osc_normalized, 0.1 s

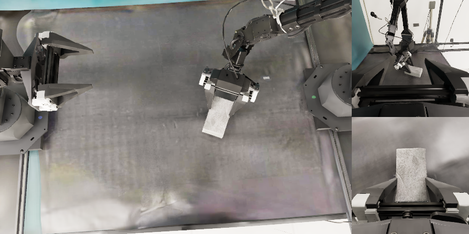R -22 -116 52, -62 26 -74, 41 91 -1, 48. L -7 176 303, 0 -100 -2, -100 0 -1, 67. Camera -282 13 816, 31 -1 -95, -7 -100 -1

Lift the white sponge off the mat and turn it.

[0.043, 0.061, 0.006, -0.006, -0.003, -0.074, -0.11, 0.000, 0.000, 0.000, 0.000, 0.000, 0.000, -1.00]
